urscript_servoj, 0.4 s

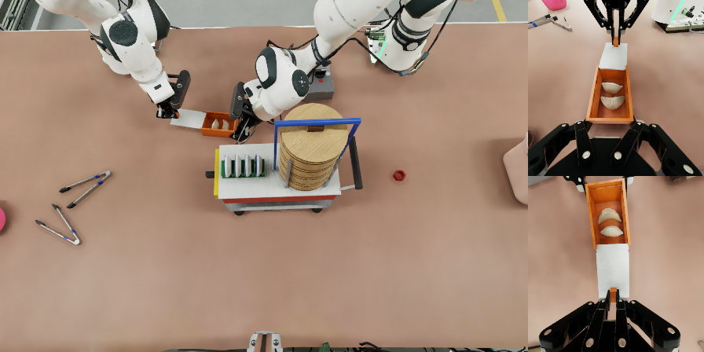R joints 49 -4 -9 -167 5 167 -43, 265 -307 58, 1 4 -100, 98 -19 0, 14. L joints -35 48 -34 -108 -73 180 117, 297 -102 14, -7 -61 -79, -99 11 0, 75. Camera 829 27 933, -35 -2 -94, 0 100 -2
servoj([0.8467, -0.0653, -0.1617, -2.9226, 0.0877, 2.9068, -0.7563]) # right
rq_move(214) # right
servoj([-0.6103, 0.8407, -0.5912, -1.8891, -1.2701, 3.1364, 2.0395]) # left
rq_move(42) # left

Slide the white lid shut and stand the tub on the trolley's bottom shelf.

servoj([0.8403, -0.0475, -0.1665, -2.8807, 0.0449, 2.8714, -0.8134]) # right
rq_move(255) # right
servoj([-0.6095, 0.8398, -0.5881, -1.8883, -1.2694, 3.1370, 2.0354]) # left
rq_move(155) # left
